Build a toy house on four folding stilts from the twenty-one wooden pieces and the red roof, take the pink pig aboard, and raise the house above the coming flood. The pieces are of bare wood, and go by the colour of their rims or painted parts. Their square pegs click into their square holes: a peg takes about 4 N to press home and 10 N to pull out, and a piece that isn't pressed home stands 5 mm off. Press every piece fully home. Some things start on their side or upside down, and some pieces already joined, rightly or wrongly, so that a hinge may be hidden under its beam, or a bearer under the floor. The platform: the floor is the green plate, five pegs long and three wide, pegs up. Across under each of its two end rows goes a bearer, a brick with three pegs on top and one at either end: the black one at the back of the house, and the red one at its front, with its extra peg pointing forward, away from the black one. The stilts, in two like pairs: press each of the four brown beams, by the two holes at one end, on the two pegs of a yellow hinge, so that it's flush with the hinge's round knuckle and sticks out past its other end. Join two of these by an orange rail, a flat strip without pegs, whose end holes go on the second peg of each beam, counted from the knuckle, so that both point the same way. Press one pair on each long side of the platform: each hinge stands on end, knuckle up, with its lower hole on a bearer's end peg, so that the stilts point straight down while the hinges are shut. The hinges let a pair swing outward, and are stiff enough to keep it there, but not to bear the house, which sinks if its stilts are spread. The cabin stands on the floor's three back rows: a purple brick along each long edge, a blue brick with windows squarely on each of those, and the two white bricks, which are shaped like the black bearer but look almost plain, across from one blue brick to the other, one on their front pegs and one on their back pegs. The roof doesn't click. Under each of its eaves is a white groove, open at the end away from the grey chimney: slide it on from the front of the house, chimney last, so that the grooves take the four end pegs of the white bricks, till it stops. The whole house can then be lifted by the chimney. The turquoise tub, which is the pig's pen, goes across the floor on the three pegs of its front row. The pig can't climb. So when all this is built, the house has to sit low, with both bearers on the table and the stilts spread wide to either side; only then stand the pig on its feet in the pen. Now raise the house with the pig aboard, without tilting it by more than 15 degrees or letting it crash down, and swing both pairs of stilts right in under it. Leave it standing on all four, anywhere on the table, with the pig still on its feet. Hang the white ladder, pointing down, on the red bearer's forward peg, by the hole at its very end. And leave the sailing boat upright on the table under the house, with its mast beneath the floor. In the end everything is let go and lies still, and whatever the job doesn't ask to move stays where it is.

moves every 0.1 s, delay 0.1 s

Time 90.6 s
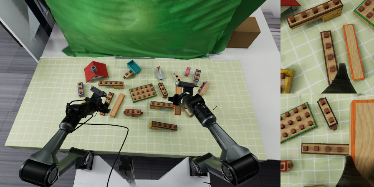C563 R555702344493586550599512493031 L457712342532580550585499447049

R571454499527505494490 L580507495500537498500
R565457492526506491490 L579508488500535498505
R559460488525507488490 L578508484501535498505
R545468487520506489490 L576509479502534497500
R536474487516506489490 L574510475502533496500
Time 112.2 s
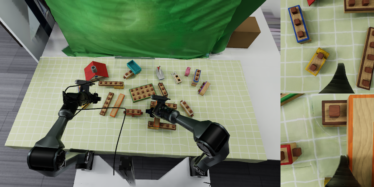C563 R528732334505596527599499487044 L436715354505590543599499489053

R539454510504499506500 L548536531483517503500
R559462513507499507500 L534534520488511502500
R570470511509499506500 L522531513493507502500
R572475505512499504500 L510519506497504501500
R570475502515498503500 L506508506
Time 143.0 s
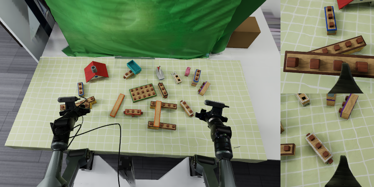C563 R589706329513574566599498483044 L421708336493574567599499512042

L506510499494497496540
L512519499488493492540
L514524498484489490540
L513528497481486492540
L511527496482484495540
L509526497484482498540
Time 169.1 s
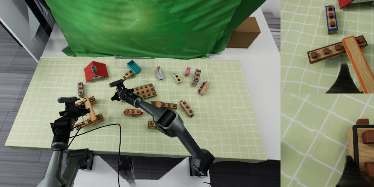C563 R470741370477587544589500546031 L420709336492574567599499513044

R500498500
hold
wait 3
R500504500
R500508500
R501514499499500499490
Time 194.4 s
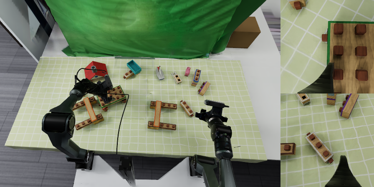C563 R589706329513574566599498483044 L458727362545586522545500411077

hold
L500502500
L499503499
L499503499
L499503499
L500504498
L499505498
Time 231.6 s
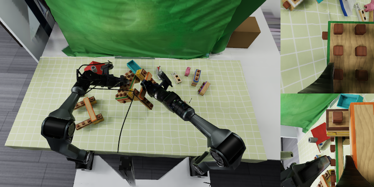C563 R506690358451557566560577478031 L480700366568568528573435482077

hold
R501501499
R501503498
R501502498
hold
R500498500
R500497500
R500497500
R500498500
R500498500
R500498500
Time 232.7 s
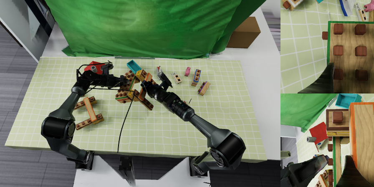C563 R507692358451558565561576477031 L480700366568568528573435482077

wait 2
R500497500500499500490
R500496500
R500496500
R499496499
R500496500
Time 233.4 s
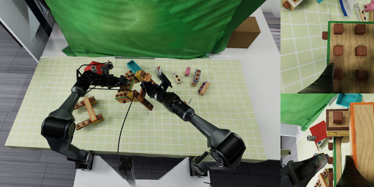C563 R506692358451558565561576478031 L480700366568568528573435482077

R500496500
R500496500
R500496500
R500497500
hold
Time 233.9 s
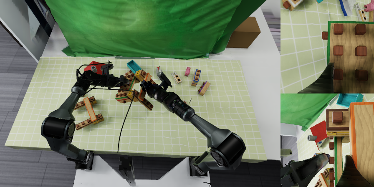C563 R506691358450558565561576478031 L480700366568568528573435482077

hold
hold
hold
R500501502
R500503503
R500503503
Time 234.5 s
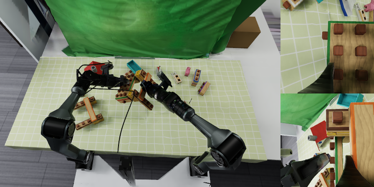C563 R506691357450558565561576479031 L480700366568568528573435482077

R499503503
R498503503
R498504502
R497504502
R497505502
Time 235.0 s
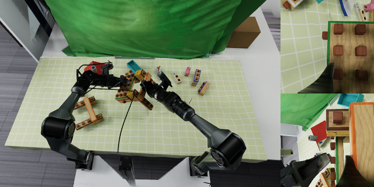C563 R506690358450558565561577478031 L480700366568568528573435482077

R495507503
R493509503
R494508503
R495506503
R496505503
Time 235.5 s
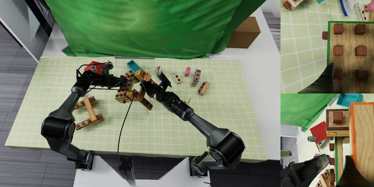C563 R505691358451558565560576477031 L480700366567568529574435482077

R497505502
R497505502
R497505502
R497504502
R499503501
hold
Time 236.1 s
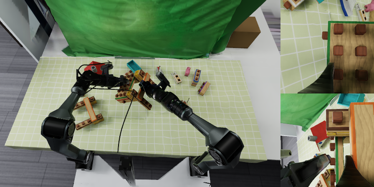C563 R504692358450558565561577478031 L479700367567568529574435482077

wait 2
R495513497497499498490 L512486496500501494490
R489524493495498497490 L524473492500502489490
R489531491493498496490 L532462488500503485490
R487538486491497495490 L542451483499505480490
R488540485490497495490 L543449481499506480490
R488542483490497495490 L545446479499506479490
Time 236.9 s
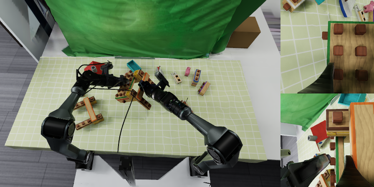C563 R503693359450557565561576479031 L479700367568567529573435481077

R488541483490497495490 L544447479498506479490
R489540483490497495490 L544448479498506480490
R493526489493498497490 L528467486499504488490
R498513495497500498490 L513486494499502495490
R499509497497500499490 L507493497499501498490
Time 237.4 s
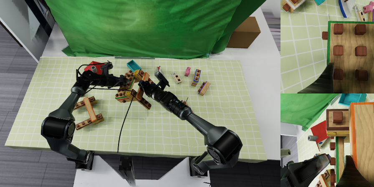C563 R503693359450557565561576480031 L479700367568567530573434481077

R501504499498501499490 L500500499499500501490
R502505499 L501498499
R502505499 L503497499
R502504499 L503496499
R502504499 L503496499
R502505499 L503496499
R502504499 L503496499
R501504499 L503496499
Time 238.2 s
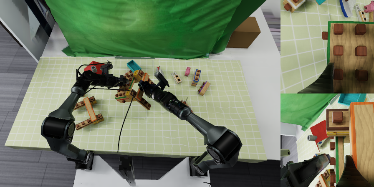C563 R503693359450558565561576479031 L479700367567568529574435481077

R501504499 L503497500
R501504499 L503497500
R501504500 L503497500
R501504499 L503498500
R501504499 L503498500
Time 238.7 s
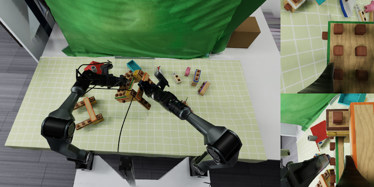C563 R503693359451558565561576478031 L479700367567568529574435481077

R501505499 L503499499
R501504500 L502499499
R501504500 L502499500
R501504499 L502499500
R501503499 L502499500
R501503499 L502499500500500499515
R501503500 L501498500500500499515
R500503500 L501498500500500499512
L498501500
L498501500
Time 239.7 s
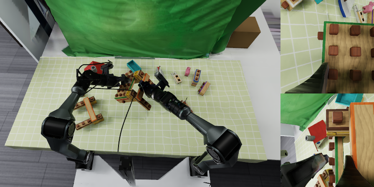C563 R503694359452559564562575477031 L480699367568567529573433483091

L498501500
R498490501503499503490 L495506500
R495476503506499506490 L492512501500500504500
R493473504507499507490 L486511501499500505500
R494476503505500506490 L481510499499500505500
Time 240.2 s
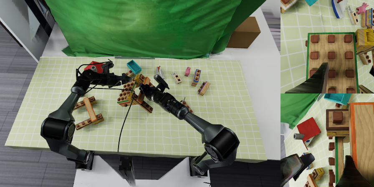C563 R505700358454564561566571474031 L482696366570565529571432480091

R496482503504500505490 L475499494498499504500
R498489502502500503490 L472488489499500503500
R499496501 L480489490
L489494495
L495499499
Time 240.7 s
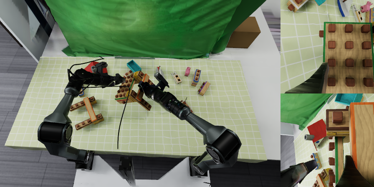C563 R503695359451559564562575478031 L474694364568567529573434481091

L496501500
L497501501
L497501501
L498501501
hold
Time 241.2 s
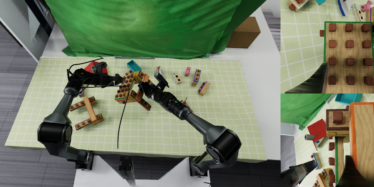C563 R503695359451559564562575478031 L473694364568568528573435480091

hold
hold
R512504509495504500490 L490502491496497503500
R523507518491508500490 L481504482492495507500
R537523521480510501490 L472524467485489515500
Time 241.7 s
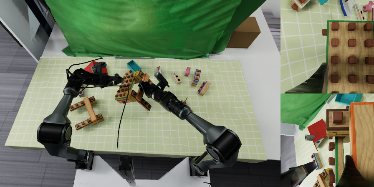C563 R504694360452560564561575475031 L471693363566569529575436483091

R545540520471510501490 L467545456479484523500
R541549510463504510490 L458557451479478529489
R533551501460499519490 L451557451483475532489
R522529505469495533490 L440548457494472535484
R514507512479495543490 L433540463502471536489
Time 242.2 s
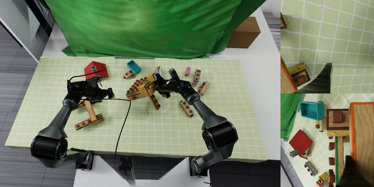C563 R522707367447574542547566441031 L455710345529593522593467517078

R514491520492499544490 L434527474512474533484
R516485524498502542490 L439516483520477530489
R516488519501503534490 L458514496519486521494
R513493511500502528490 L474517505514493512500
R504496499499499519490 L489513507508499505500
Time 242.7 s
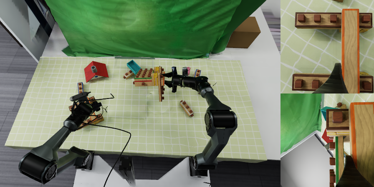C563 R533706380422543545508578438031 L430720336480590539589500546059

R496496491497497513490 L498508504504501502500
R491496486497495510490 L501506501
R489497485496494510490 L501506500
R489497485496494509490 L501506499
R489496485496494509490 L501506499
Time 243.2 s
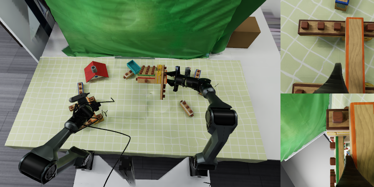C563 R535706382421538548501579439031 L428721338477587544588499547059

R491496487497494508490 L501505499
R493497489498495506490 L501504500
R495497493499497504490 L501503500
R498498496499498502490
R499499498
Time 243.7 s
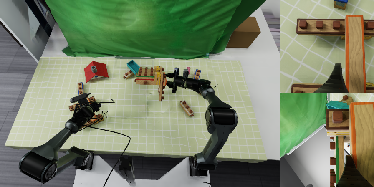C563 R533705379416533544498578437031 L429722338477587544589500546059

R500499499
hold
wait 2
L499508503
L498517505
L496522508
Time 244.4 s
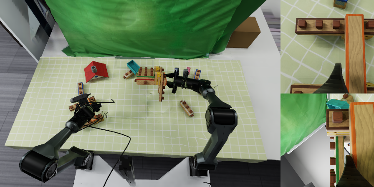C563 R532705379416533543498577437031 L429724338477587544589501545059

L495523509
L495520509
L496518508
L496513506
L496510505
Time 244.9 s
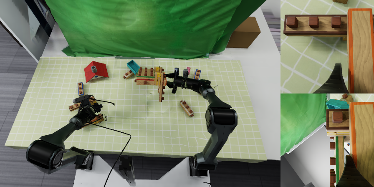C563 R532705379416533543498577437031 L428733341477587544590501545059

L497505503500499499491
L498502501500499499491
hold
hold
hold
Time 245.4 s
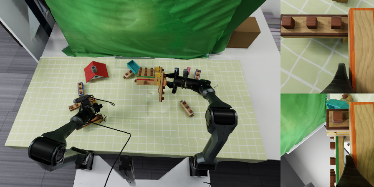C563 R532705379416533543498577437031 L427735342478587544589500545051

hold
L499500500500500500460
L499500500500500500460
L500500499500500500464
L500500500500500500469
L500500500500500500469
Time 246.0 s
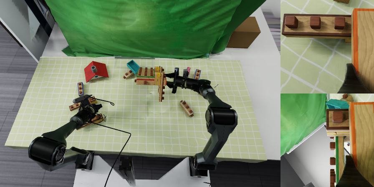C563 R532705379416533543498577437031 L427735342478587544589500545031

L500500500500500500469
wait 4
L501484501
L501468502
L514452516502497490490
L525442530505493481490
L545449536500492469490
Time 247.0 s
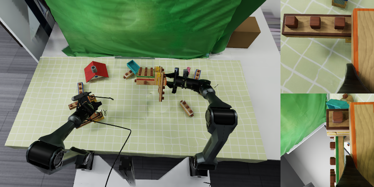C563 R532705379416533543498577437031 L429727344481589542588496548031

L559458535495493460490
L570473530489498454490
L577482526487501451490
L575477531491504450490
L571467537496504450490
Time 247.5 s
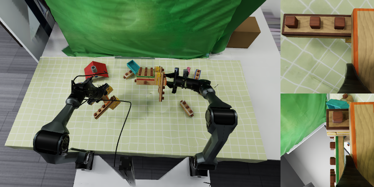C563 R532705379416533543498577437031 L454716356530591529569458559031

L560460547502502449490
L551457553505500447490
L534469553504496451490
L520481550503493455490
L517487536502494469490
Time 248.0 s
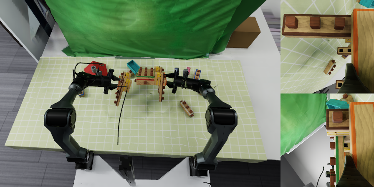C563 R532705379416533543498577437031 L474708375580553528525428564031

L520487523503496480490
L516483511504499489490
L513481504505501494490
L508482502505501496490
L506484501504501497490
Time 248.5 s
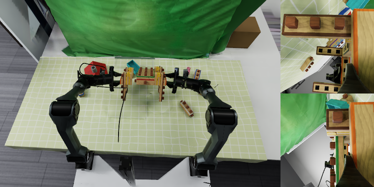C563 R532705379416533543498577437031 L478709382587536534505426567031

L505485501504502497490
L505485501504502497490
L505486500503502498490
L504489499502502498490
L503492498
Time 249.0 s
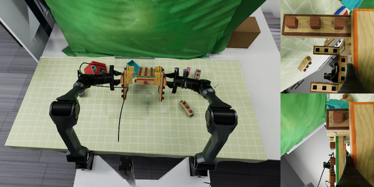C563 R532705379416533543498577437031 L479708383587534535504424565031

L501495499
L501496499
L500497500
hold
hold
